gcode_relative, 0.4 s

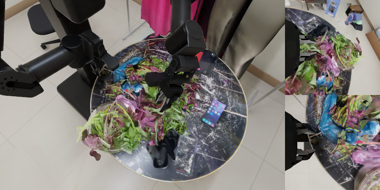R 106 -75 39, 0 0 -100, 0 -100 0, 57. L 474 -60 130, 0 -47 -88, -89 40 -21, 32. Camera 616 -342 829, -29 34 -89, 74 67 1

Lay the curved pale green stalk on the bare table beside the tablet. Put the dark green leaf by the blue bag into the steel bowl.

T1 G91 G1 X0.0 Y-0.8 Z-9.0 A0.0 B0.0 C0.0 S55.7
T2 G91 G1 X0.0 Y-0.4 Z-7.8 A-0.2 B-0.3 C0.9 S31.0
